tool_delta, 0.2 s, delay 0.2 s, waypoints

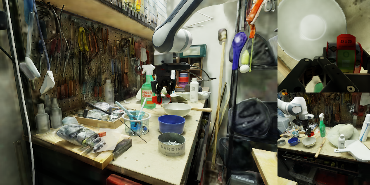R 120 163 738, 1 100 -1, -87 0 -49, 56. Camera 253, 0 17 99, 100 2 0

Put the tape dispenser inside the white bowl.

R539454499501499497460
